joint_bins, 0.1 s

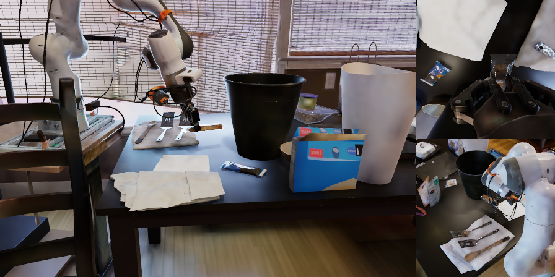R joints -11 17 -2 -134 46 161 -85, 553 -124 98, 31 16 -94, -49 87 -1, 27. Camera 743 -1223 430, -13 94 -32, 99 13 0

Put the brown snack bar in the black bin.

128 128 128 128 128 128 128 0
